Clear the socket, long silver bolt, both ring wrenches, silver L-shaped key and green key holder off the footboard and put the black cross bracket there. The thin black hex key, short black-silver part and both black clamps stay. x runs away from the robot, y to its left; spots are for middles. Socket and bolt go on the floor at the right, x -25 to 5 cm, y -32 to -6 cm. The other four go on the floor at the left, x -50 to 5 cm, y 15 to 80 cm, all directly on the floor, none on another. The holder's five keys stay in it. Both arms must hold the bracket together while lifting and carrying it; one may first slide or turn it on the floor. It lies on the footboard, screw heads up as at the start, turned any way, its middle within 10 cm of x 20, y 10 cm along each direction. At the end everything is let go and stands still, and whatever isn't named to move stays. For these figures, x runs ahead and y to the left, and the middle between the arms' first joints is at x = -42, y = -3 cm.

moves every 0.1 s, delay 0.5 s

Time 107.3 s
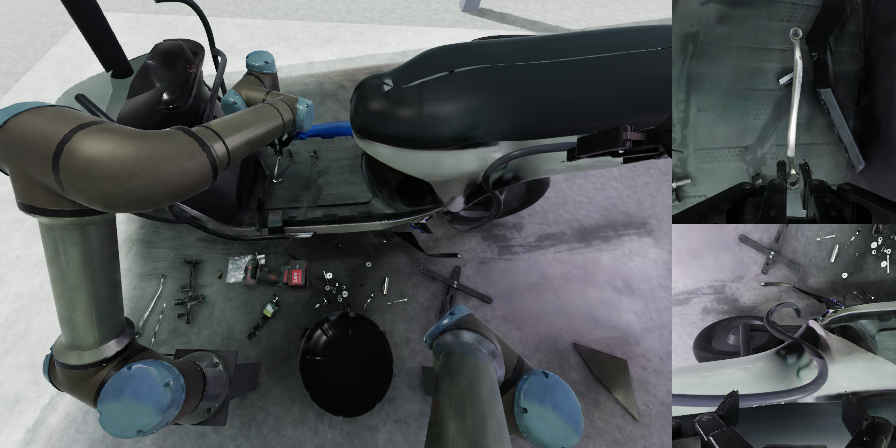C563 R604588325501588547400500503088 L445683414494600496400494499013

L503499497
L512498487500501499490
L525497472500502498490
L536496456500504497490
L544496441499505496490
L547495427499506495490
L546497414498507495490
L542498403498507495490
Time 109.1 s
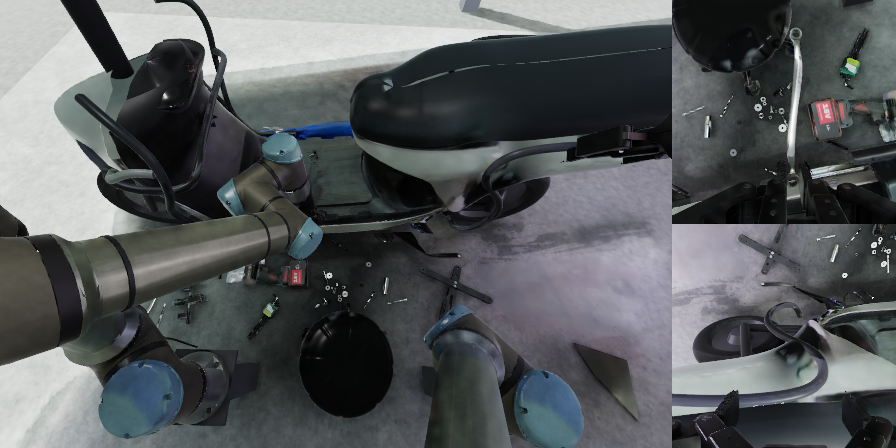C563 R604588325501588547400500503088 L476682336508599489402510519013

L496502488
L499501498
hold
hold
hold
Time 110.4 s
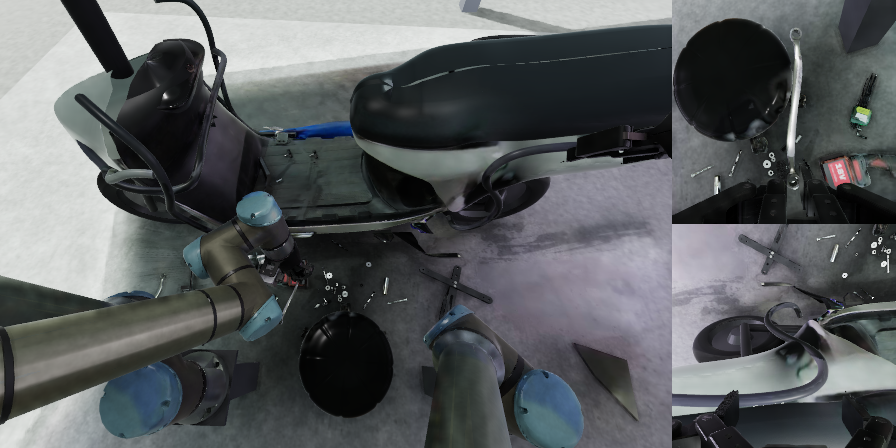C563 R604588325501588547400500503088 L470687299512598482405517527013

L503563511501497503490
L498568509502496503490
L493572506502496504490
L488575502502496504490
L483575498502497504490
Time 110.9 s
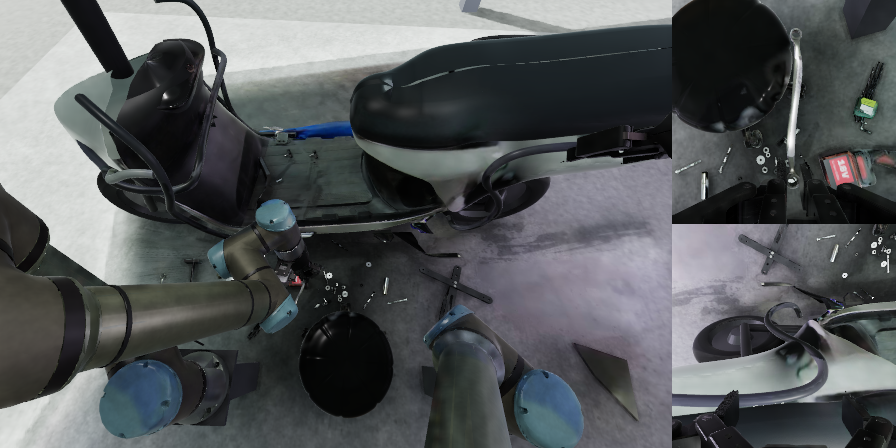C563 R604588325501588547400500503088 L473703304510598484404514525013

L477573494502496504490
L472569491502496504490
L469564487501496503490
L468557485501497503490
L467550485501497503490
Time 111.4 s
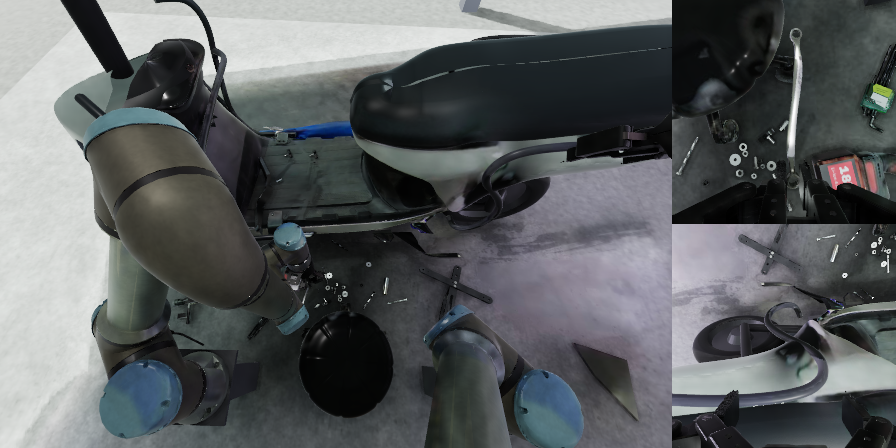C563 R604588325501588547400500503088 L471735307505599487402508520013

L470542485502498503490
L473533486
L479523489501499502490
L487514494
L494506498
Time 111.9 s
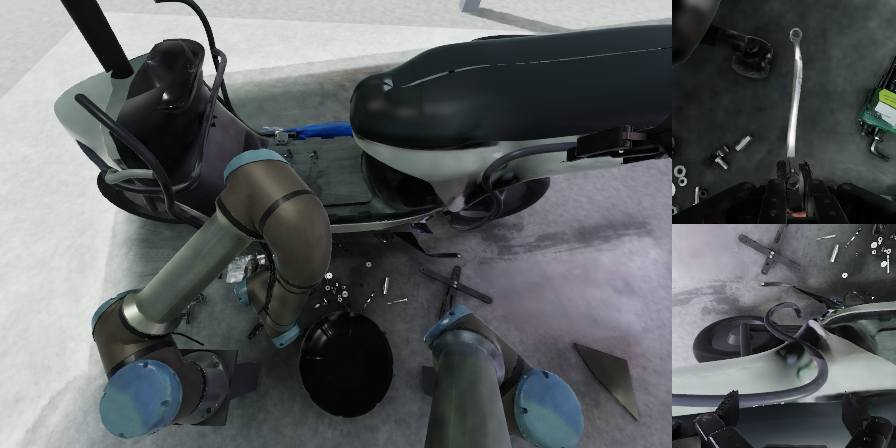C563 R604588325501588547400500503088 L458764302501599490401503515013

L498502499
hold
hold
hold
hold
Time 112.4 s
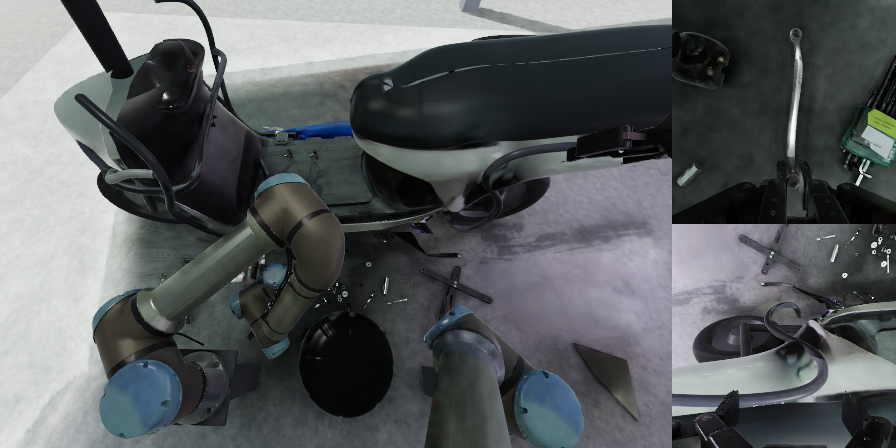C563 R604588325501588547400500503088 L449776297499600491401500513013

L499505500
L499510499
L500512499
L500510499
L501507500
L501506500
L501503500500500499514
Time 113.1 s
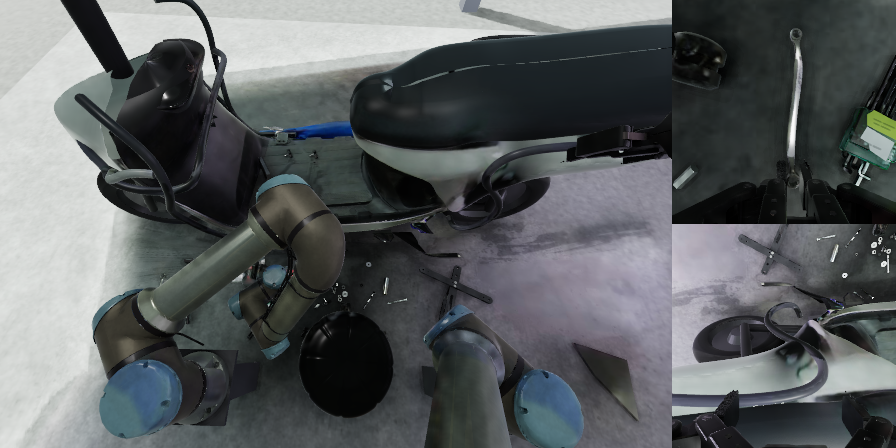C563 R604588325501588547400500503088 L448777297498600491401500513013

L501502500500500500509
L501500500500500500509
hold
hold
hold
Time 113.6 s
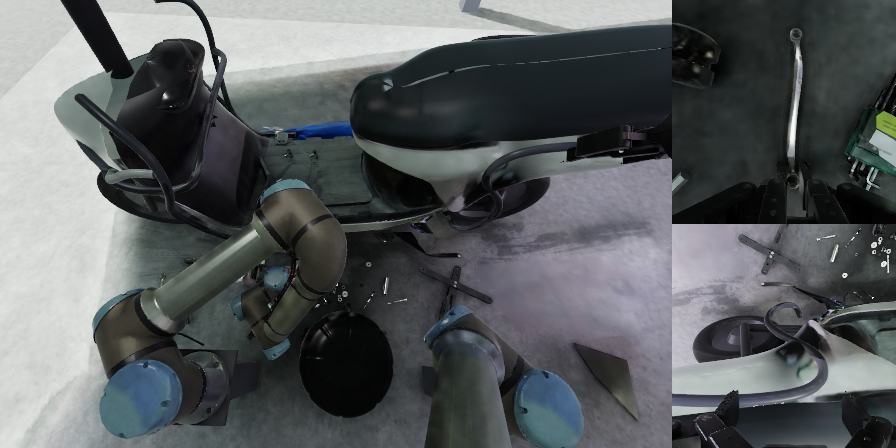C563 R604588325501588547400500503088 L448781296498600491401500513013

hold
hold
hold
hold
hold
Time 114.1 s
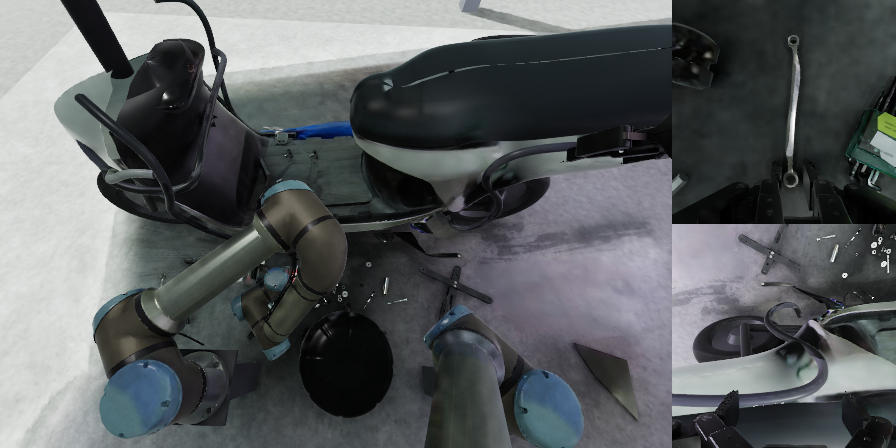C563 R604588325501588547400500503088 L448781296498600491401499513022

hold
L500486500
L500472500
L507462500500507500500
L514463500499514501500
L521463501499520501532
L521463502498521502532
L522464502498521501531
L522464503498521501518
L522465503499520501506
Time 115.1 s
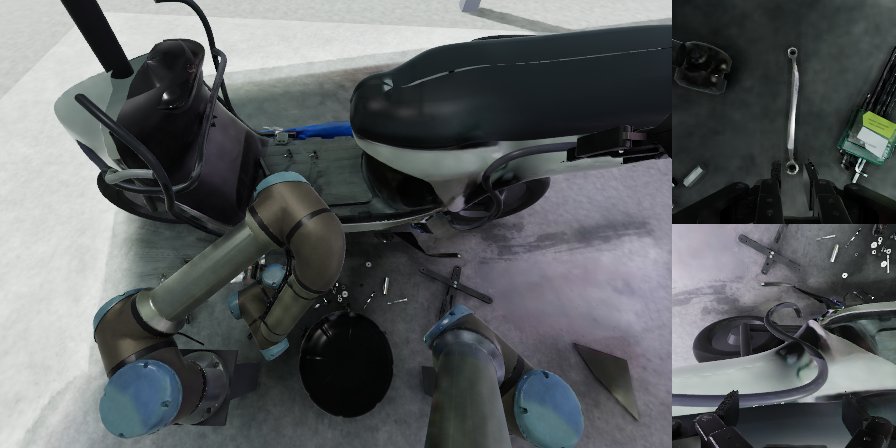C563 R604588325501588547400500503088 L450772296498600491401500517022

L522465505499521502500
L523466505499521502500
L524466507498521501500
L524466507498521501500
L524465509498521501500
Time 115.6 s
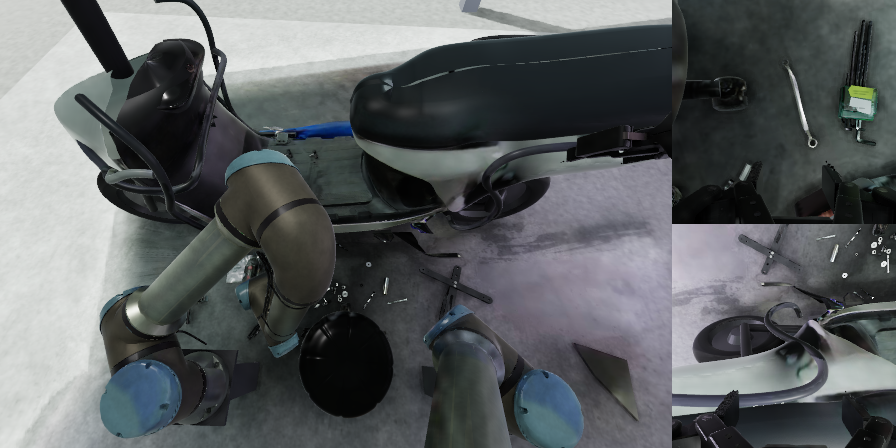C563 R604588325501588547400500503088 L459757297494599490411499545054

L521470508499518501500
L518475507499515501500
L510487504499508501500
L505494502500504500500
hold
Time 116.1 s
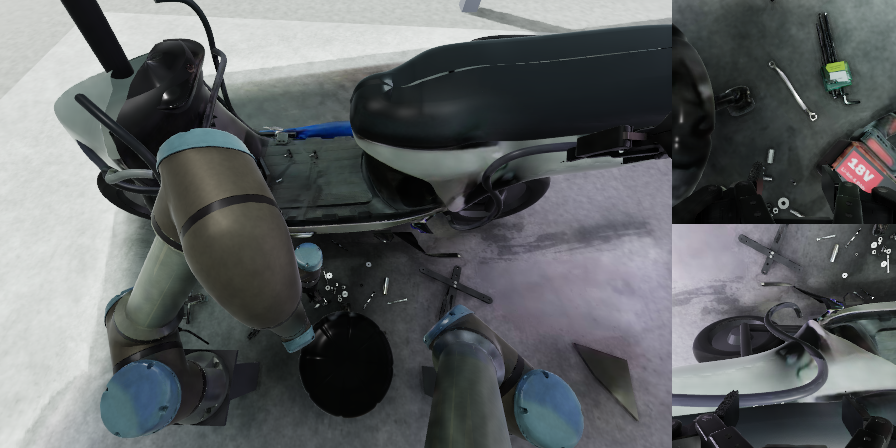C563 R604588325501588547400500503088 L469741300488599490430498572054

hold
hold
hold
R512509503498499499500
R542532507493497498500
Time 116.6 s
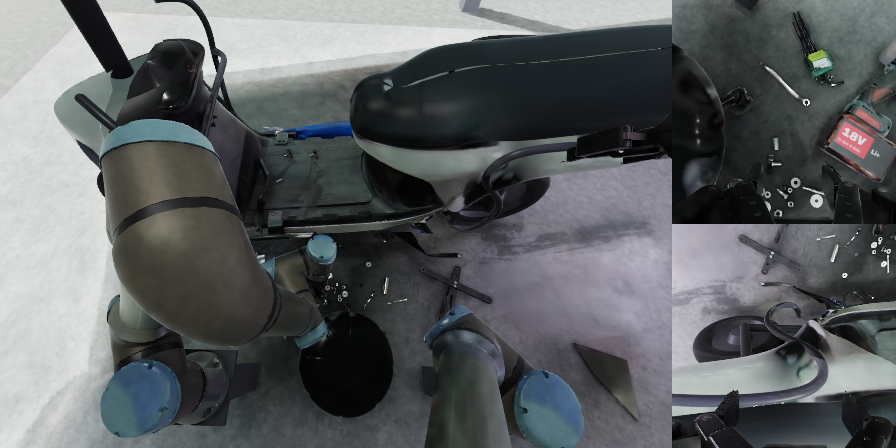C563 R604588325501588547400500503088 L476731302485599492446499584054

R576562509486494496500
R594582504482492497500
R587583496483492498500
R561562492488494500500
R528531494494497500500
R507508498
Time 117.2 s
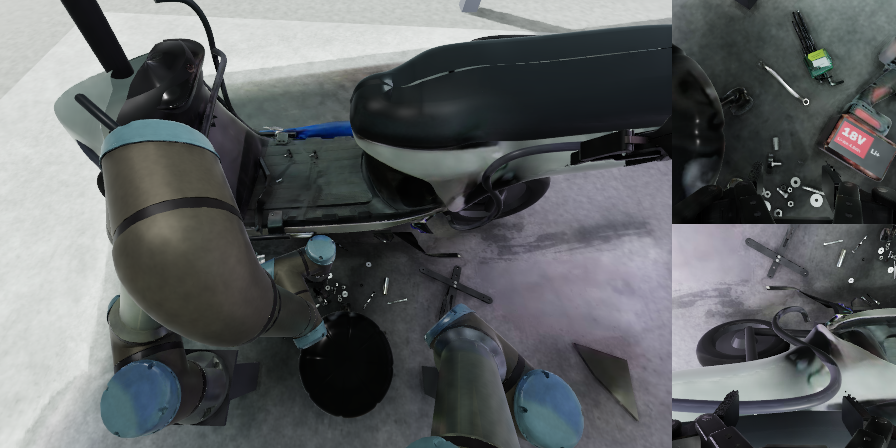C563 R609591326502589545400501502088 L476731302485599492446498584054

hold
hold
hold
R502503501
R509511503499497500500
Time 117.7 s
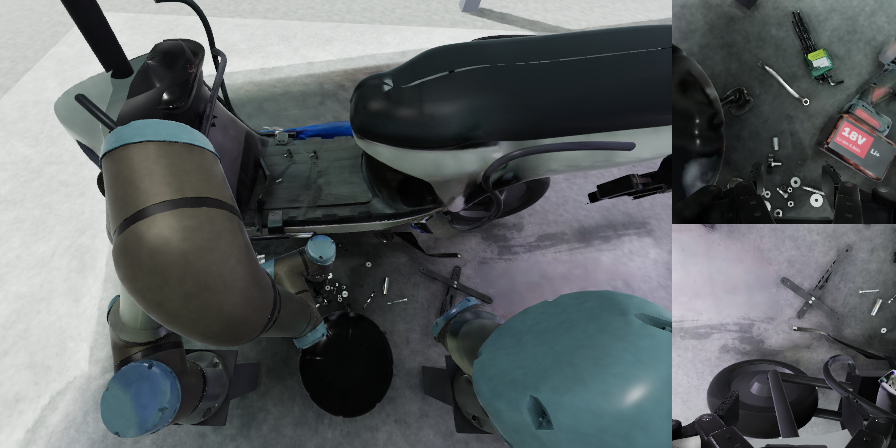C563 R641621325501597524400503491088 L476731302485599492446498584054

R519524506498494501500
R529539508496491501500
R537552509496489502500
R542565508495487502500
R544578505495485504500
R543590502494483504500
R540601497495481505500
R534610492495480506500
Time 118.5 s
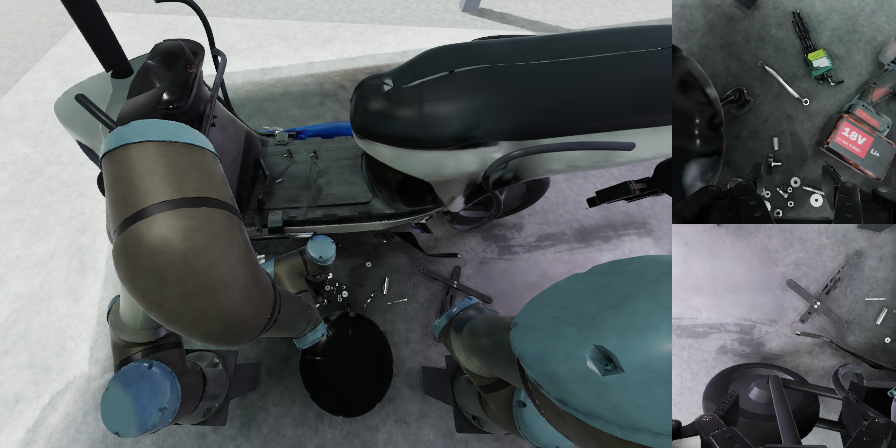C563 R647628327499598522401502485088 L476731302485599492446498584054

R526616486496480507500
R517619480496480508500
R507620475498479508500
R497618470498480509500
R487612468500480509500
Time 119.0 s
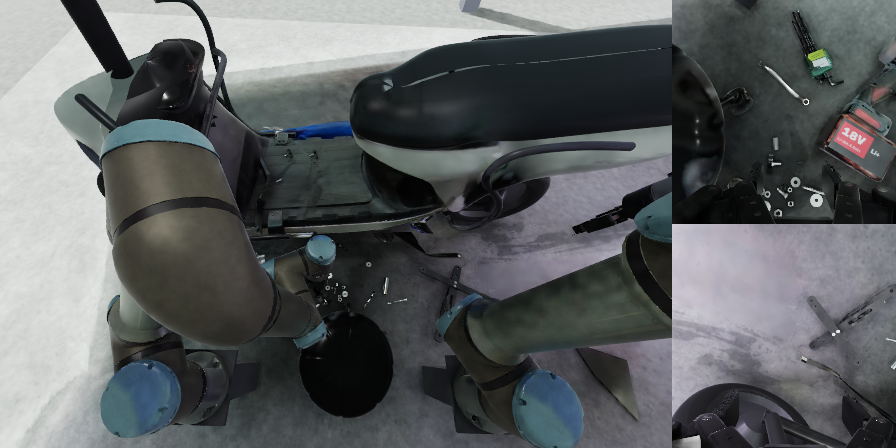C563 R668669329488599512409494458088 L476731302485599492446498584054

R479604466500482510500
R474594466501483509500
R470583467501485508500
R470569471502487507500
R471555476502490506500
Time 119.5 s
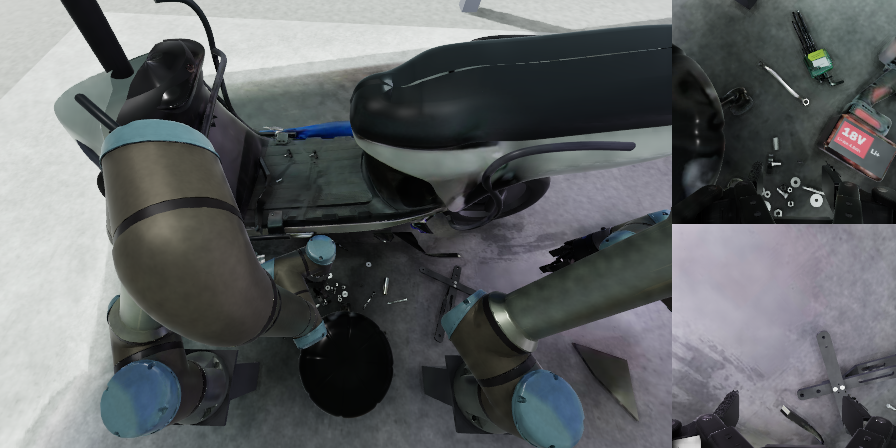C563 R673717320475597502427483434088 L476731302485599492446498584054

R477540482501493505500
R485524489501496503500
R493511495
R499503498
hold
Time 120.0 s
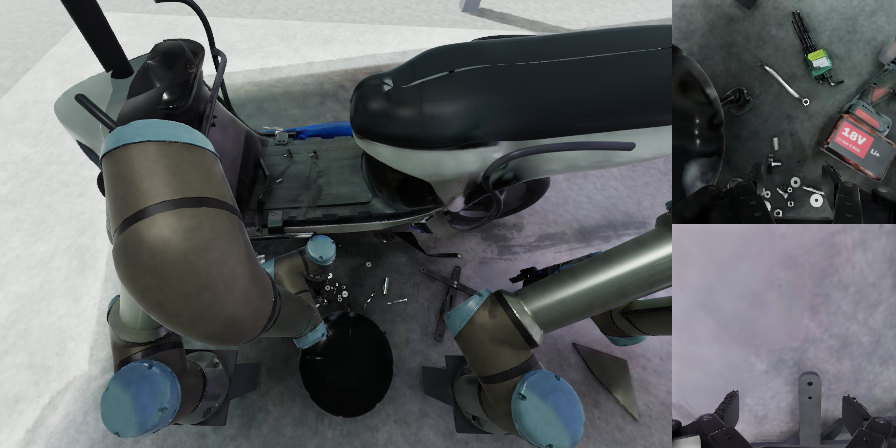C563 R662759306463593495449475418088 L476731302485599492446498584054

hold
hold
hold
R495503498500500500467
R491505497500500500467
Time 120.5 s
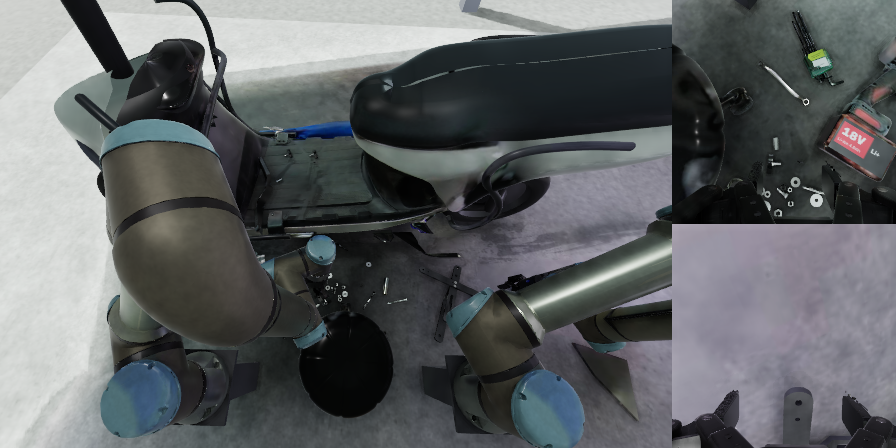C563 R656769301459591494456474414088 L476731302485599492446498584054

R488507497500500500468
R488507499500500500485
R488507502
R488507503
R488508504
R488508504
R490507504
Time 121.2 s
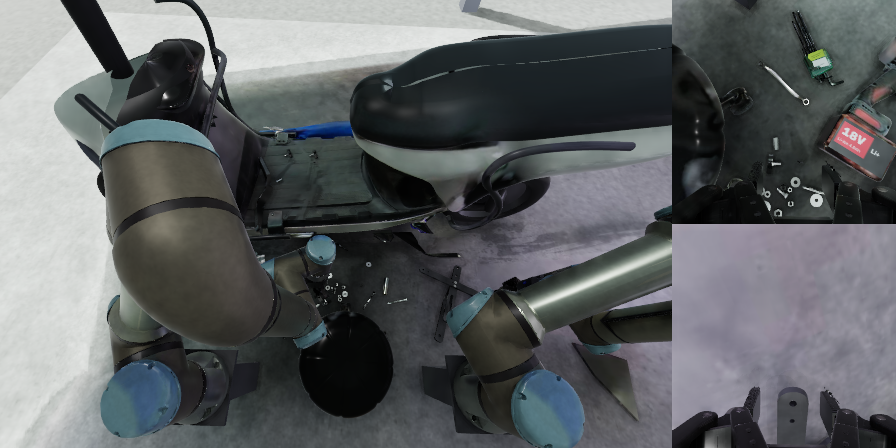C563 R653771300459591494456474414055 L476731302485599492446498584054

R491505503
R493504502
R494503501
R497502501
R498501501
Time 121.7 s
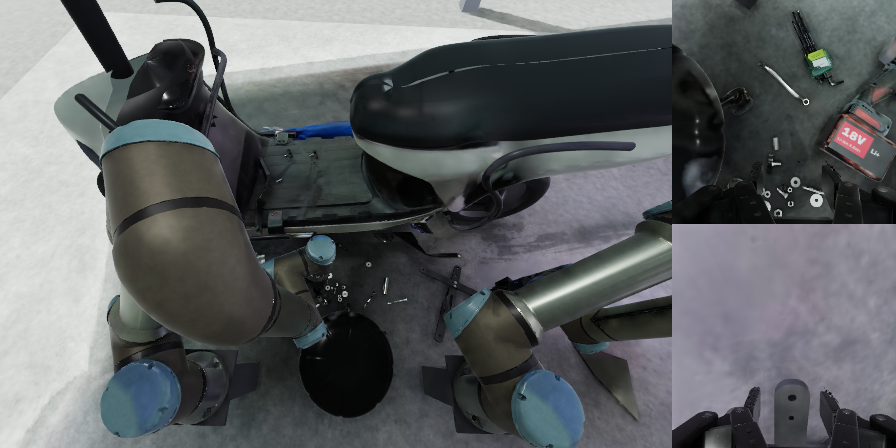C563 R648774301459591494456474414055 L476731302485599492446498584054

R499501501500500500460
R499501501500500500460
R500500501500500500460
R500500501500500500464
R500500501500500500469
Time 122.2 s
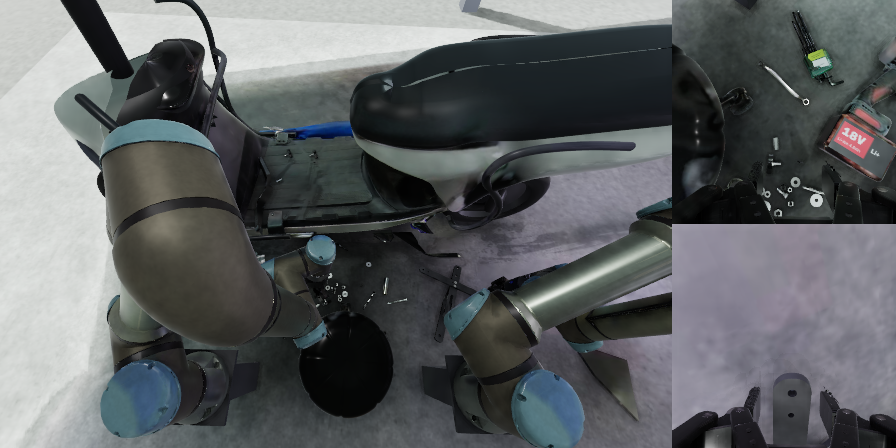C563 R646776302459591494456474414055 L476731302485599492446498584054

R500500501500500500469
R500500501500500500469
hold
hold
hold
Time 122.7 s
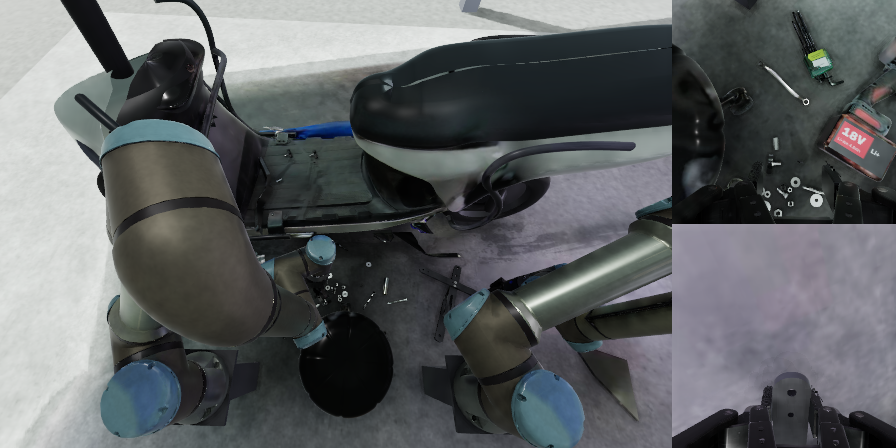C563 R645776302459591494456474414032 L476731302485599492446498584054

hold
R495500498
R490500495
R485500493
R484500492
R484500492500499500490
R484500492
R485500492
R484500492
R484500492499499500490
R484500492
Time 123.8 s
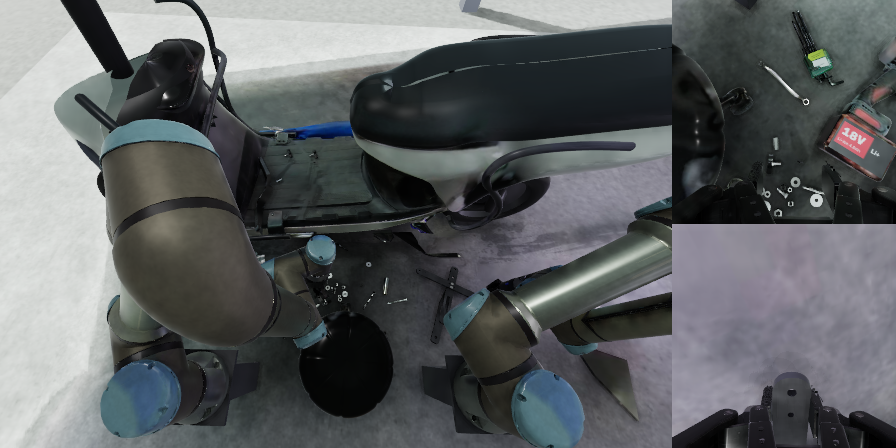C563 R641776300459591494456475414032 L476731302485599492446498584054

R484500492
R484500491
R484500491500499501490
R485500492
R485500492
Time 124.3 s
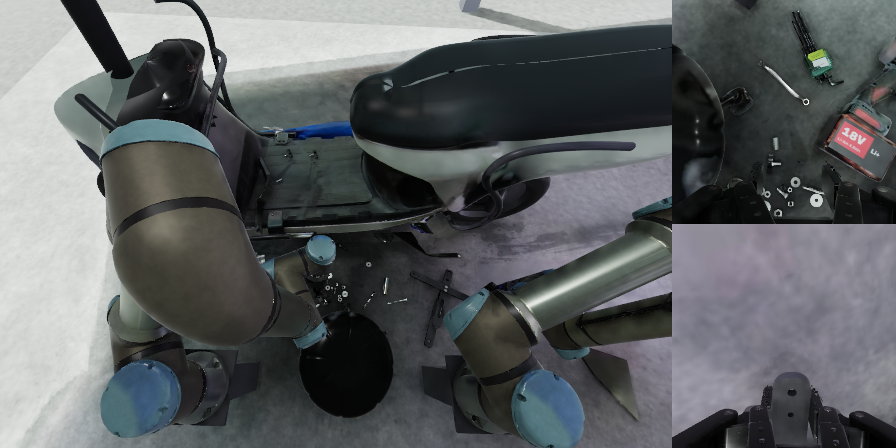C563 R634776297460591493457475414032 L476731302485599492446498584054

R486500492
R486500492
R489500493500499500490
R489500494
R492500495
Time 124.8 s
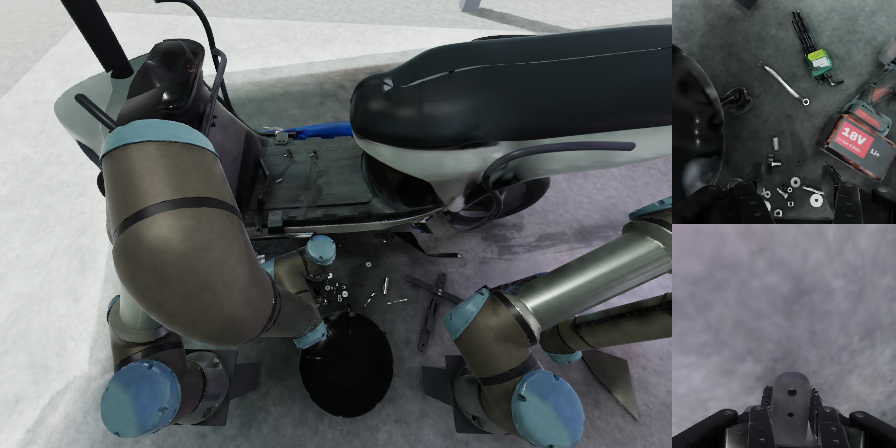C563 R628776294459591493458474413032 L476731302485599492446498584054

R492500496
R493500496
R492500495
R493500495
R494500495500499500490
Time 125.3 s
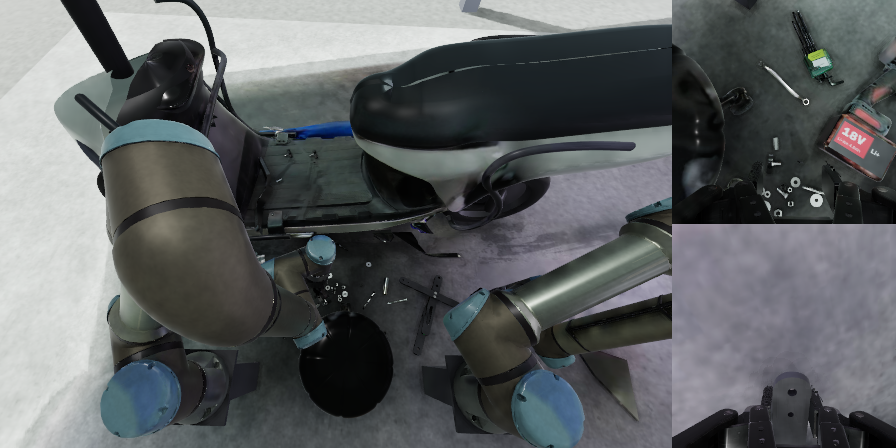C563 R622776291459591493458474413032 L476731302485599492446498584054

R495500496
R494500496
R495500496
R495500496
R496500497
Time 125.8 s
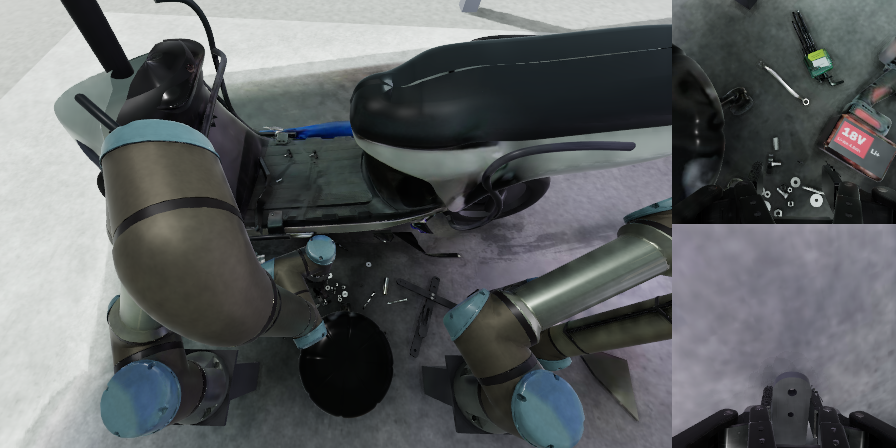C563 R620776290459591493458474413032 L476731302485599492446498584054

R496500497
R496500497
R496499497
R497499497
R497500497
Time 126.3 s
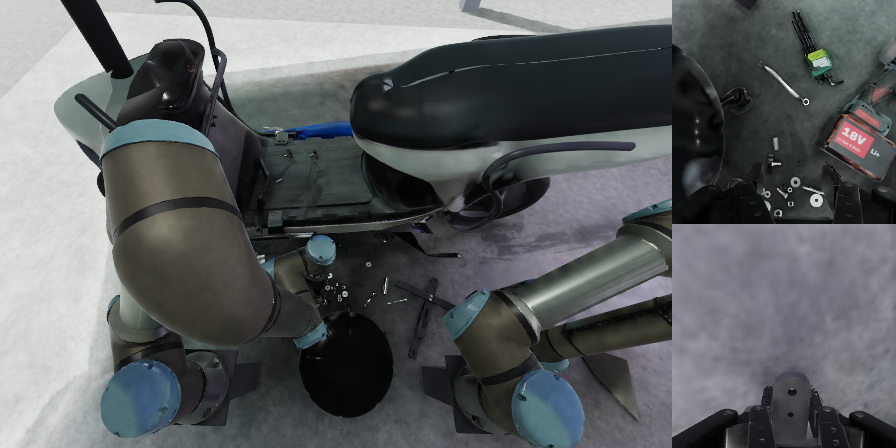C563 R618776289460591493459475412032 L476731302485599492446498584054

R498500498500499500490
R497500498
R497499497
R497500497
R496500497
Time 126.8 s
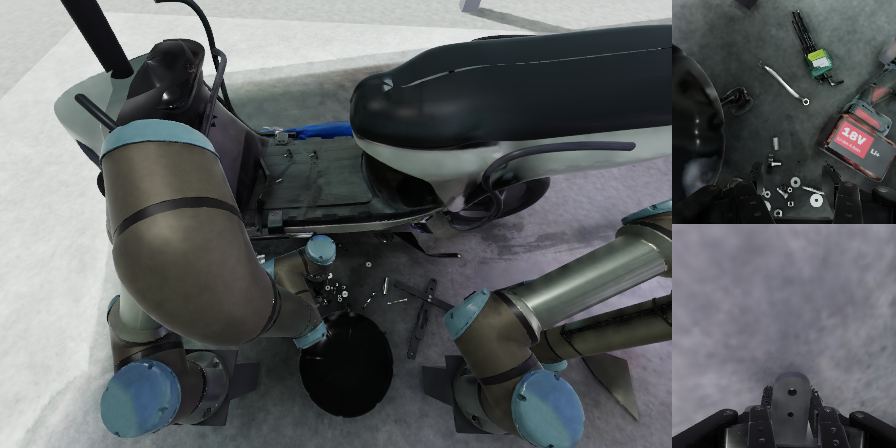C563 R617776288460591493459475412032 L476731302485599492446498584054

R496500497
R496500498
R498500498
hold
hold
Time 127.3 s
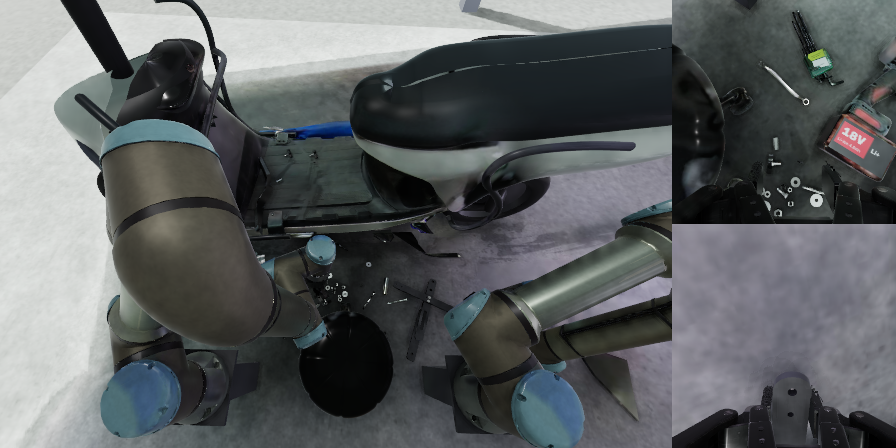C563 R616776287460591492460475412032 L476731302485599492446498584054

hold
L504501501
L516505503498503499500
L534510507497508497500
L552516509495512496500
L566520511495515495500
L578525511493518494500
L586528510493521492500
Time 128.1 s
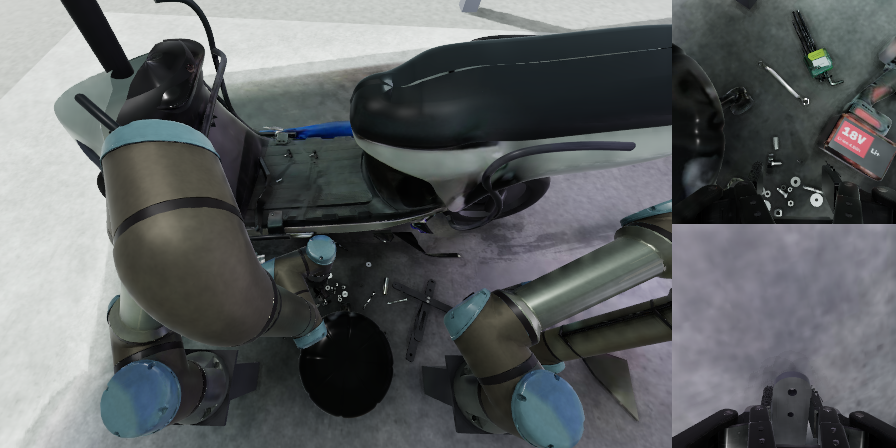C563 R615776287460591492460475412032 L477732302485599492446499584054

L592530509492523491500
L594531507493524490500
L593532505493524490500
L589533501493524490500
L584532498494523490500
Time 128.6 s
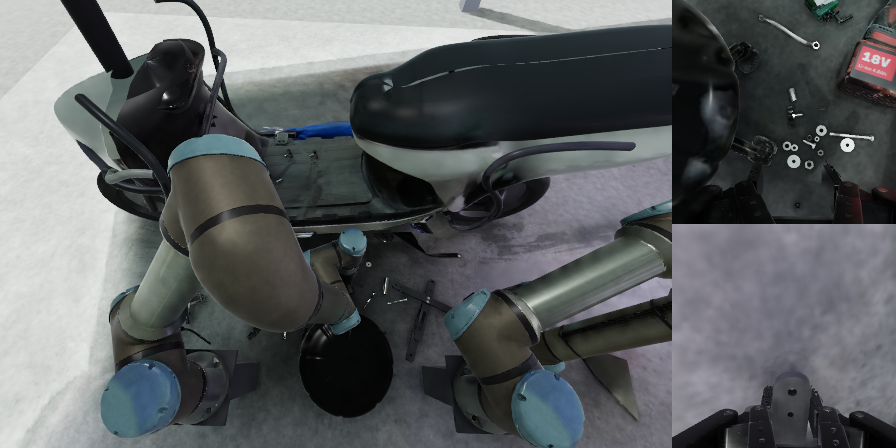C563 R615776286460591492460475412032 L504740307490599487466509594054

L576529496494522490500
L567526494495520490500
L556523493495518491500
L545519492497515492500
L533514494498511494500
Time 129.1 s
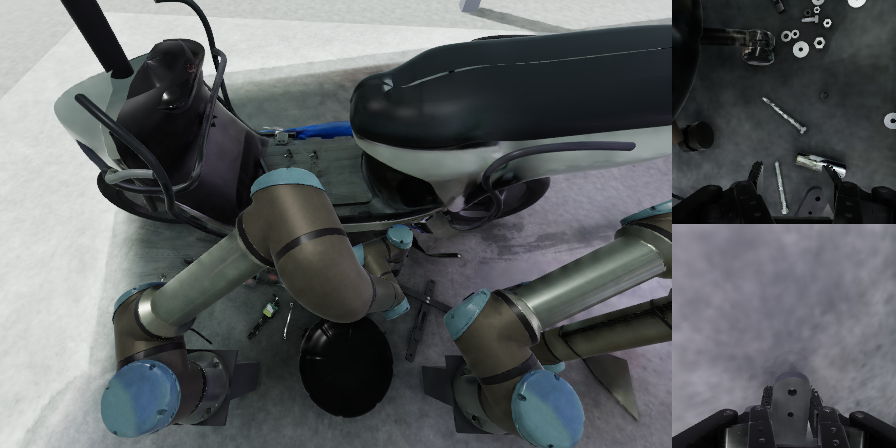C563 R615776286460591492460475412032 L546754310499597478505522597054

L500500500500500500500
L500500500500500500500
L493501498
L496500497
L502498500
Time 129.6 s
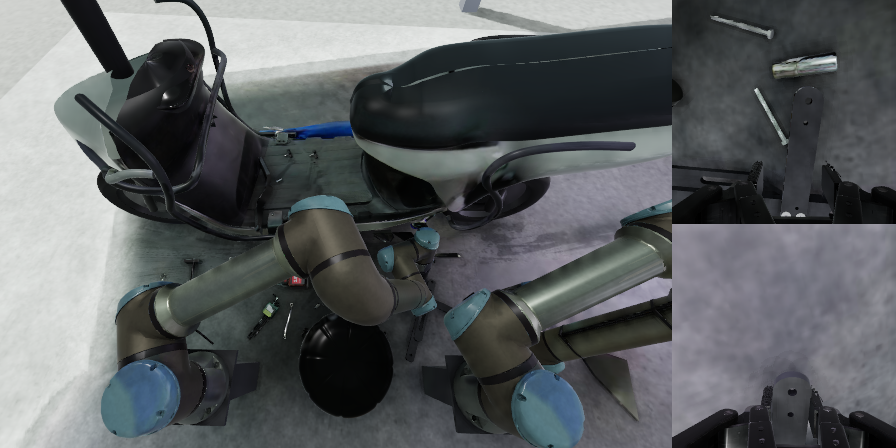C563 R615776286460591492460475412032 L571765307505595470534526590054

L502498500
L502498500
R498500496 L498499496501501501500
R497500492500499500490 L495499492501503502500
R497500490 L493500491502503503500
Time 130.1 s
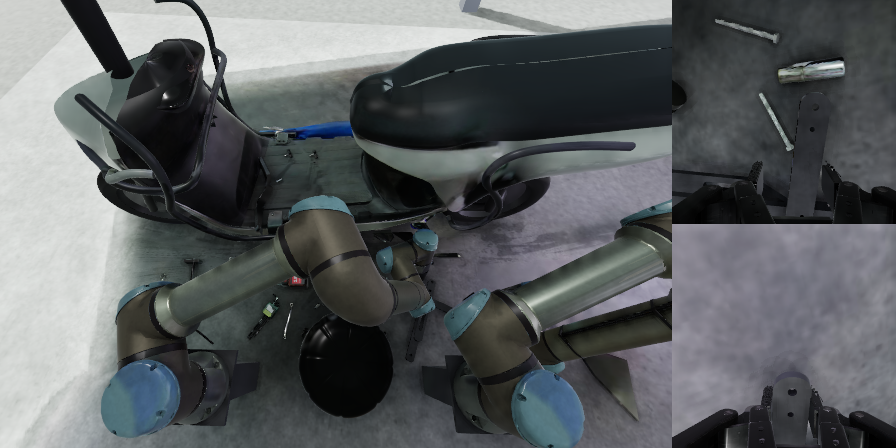C563 R615776286460591492460475412032 L570765307504595470534527590054

R498500491 L495500494501503502500
R497500492500499500490 L496500495
R497500492 L497499496501502501500
R497500493 L498499496
R498500493 L499499497501501502500
R498500494500499500490 L498500497
R499500494 L498499498500501501500
R499500495 L499499498
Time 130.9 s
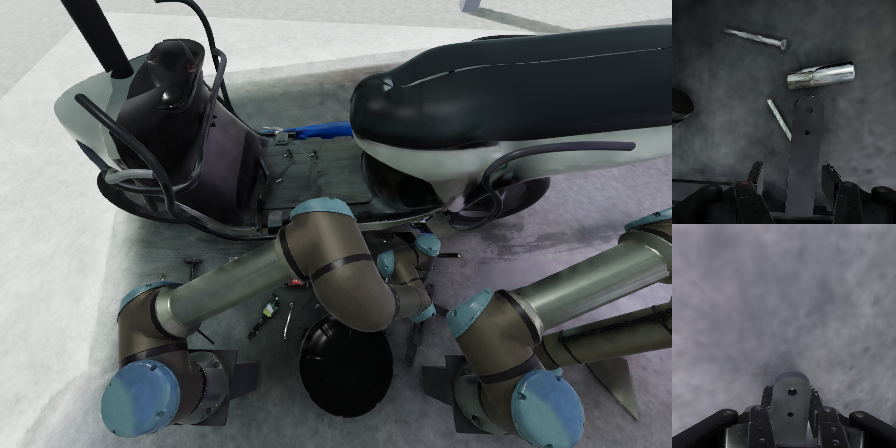C563 R613776282459591492461474412032 L567766304500596472536526589054

R499500495 L499499498501501500500
R499500496 L499499498
R499500497 L499499498501501501500
R499500497 L499499498
R499500497 L499499498
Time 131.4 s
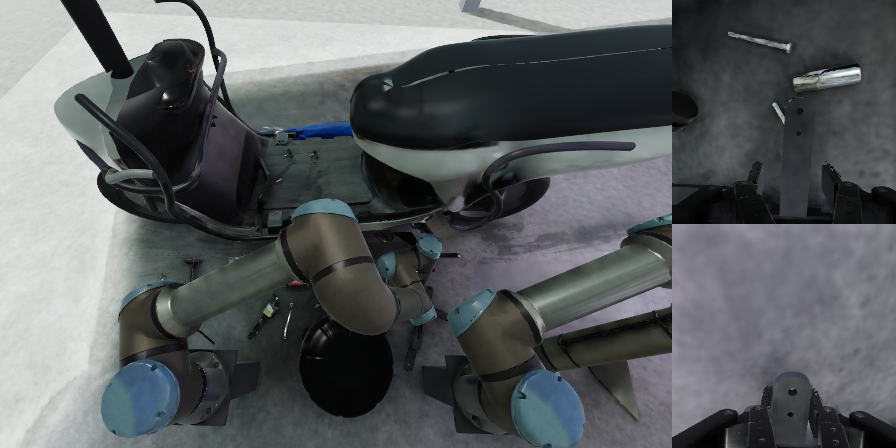C563 R612776280459591491462474411032 L566766302498596472537526589054

R499500497500499500490 L499499498500501501500
R500500498 L499499498
R500500498 L499499498
R500500497 L499500498501501500500
R499500497 L499499498
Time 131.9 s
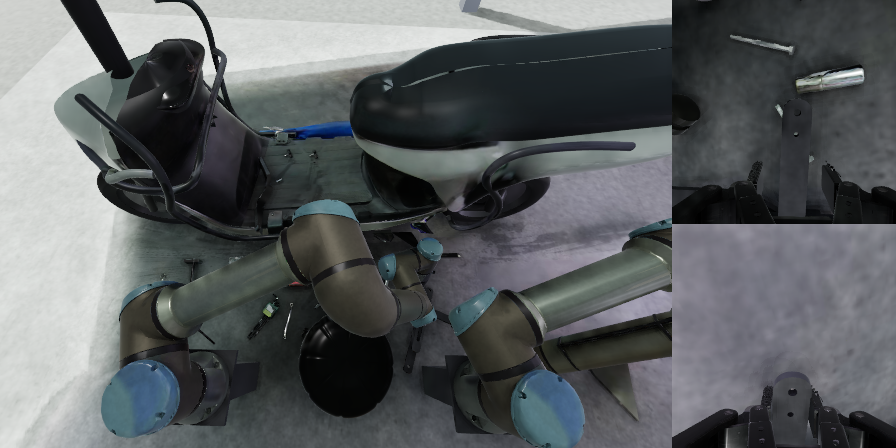C563 R611776278459591491462474411032 L566766301497596473538526589054

R499500497 L499499498
R499500498 L499499499500501501500
R500500497 L499499498
R500500497 L499499498
R500500497500499499490 L498500498501501500500
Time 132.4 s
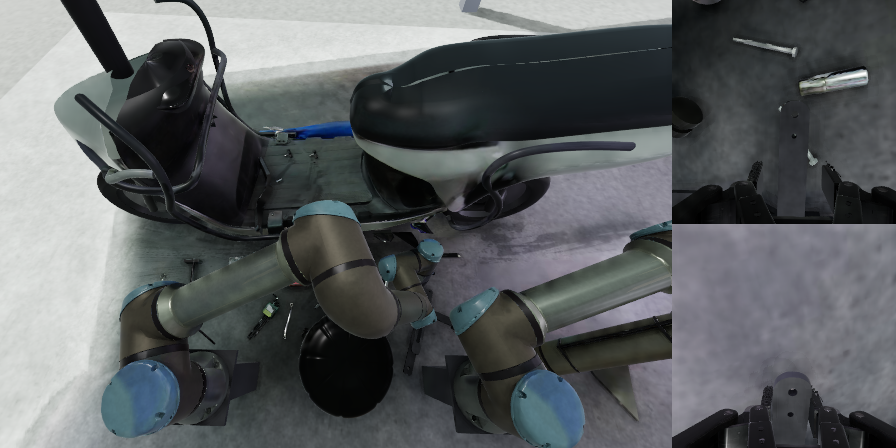C563 R611776277459591491463474411032 L565766300495596474539526589054

hold
hold
hold
hold
hold
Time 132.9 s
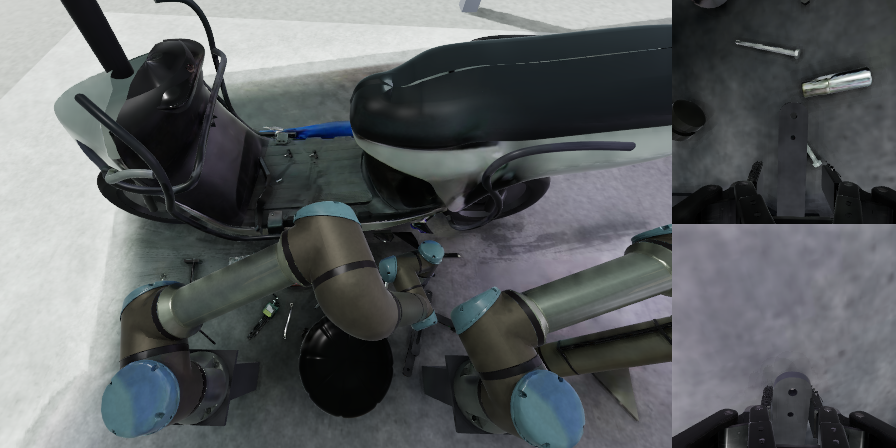C563 R610776275459591491463474411032 L564766299494596474539526588054

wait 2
L501505499
L501510498
L500514497
L499516496
L499515496
L499516496
L499513496
L499512496
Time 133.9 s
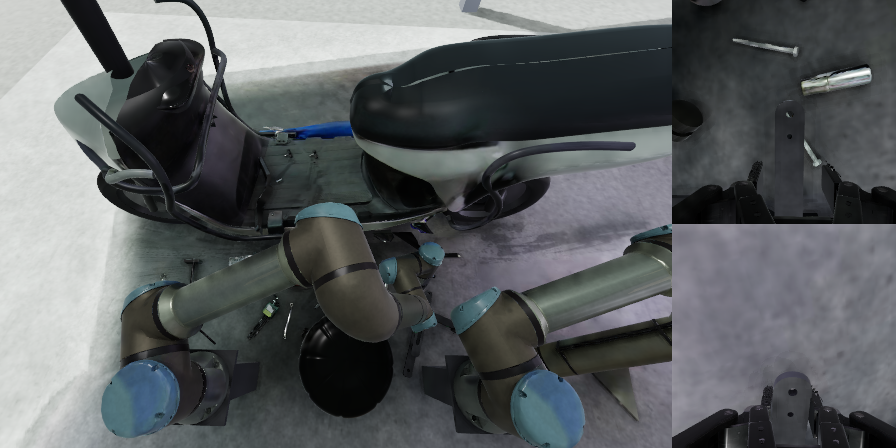C563 R610776275460591490463475410032 L565767299494597475540525588054

L499509497
L499508498
L499506499
L499504499
L499503499500500501460
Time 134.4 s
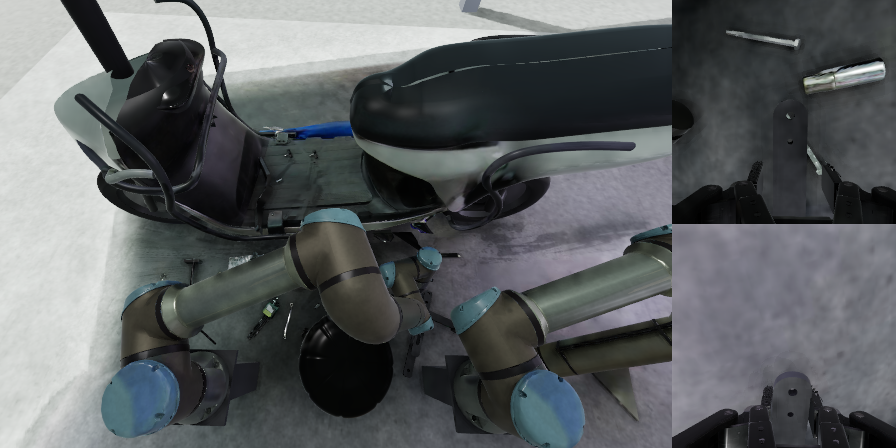C563 R610776275460591490463475410032 L564773297494597475540525588054

L499502499500500501460
L499502499500500501460
L499502500499500500463
L499502500500500500469
L499502500500500500469
